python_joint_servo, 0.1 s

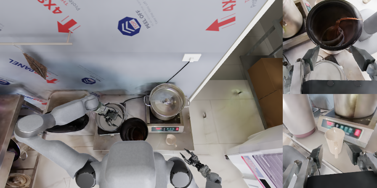R joints -116 59 54 73 31 40 -59, 130 -405 201, 69 56 -45, 63 -78 0, 51. L joints 119 40 -65 -109 -50 -9 50, 331 123 436, -23 -54 -81, -90 43 -3, 67. Camera 33 -24 1594, 42 -2 -91, -2 -100 2
right.servo_j([-2.021, 1.023, 0.946, 1.281, 0.533, 0.702, -1.032])
right.gripper.move(0.051)
left.servo_j([2.085, 0.690, -1.132, -1.897, -0.865, -0.162, 0.868])
left.gripper.move(0.067)

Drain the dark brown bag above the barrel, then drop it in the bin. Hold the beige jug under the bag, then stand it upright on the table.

right.servo_j([-1.907, 1.026, 0.883, 1.144, 0.513, 0.754, -1.061])
right.gripper.move(0.049)
left.servo_j([2.149, 0.830, -1.182, -1.854, -0.803, -0.254, 0.897])
left.gripper.move(0.060)
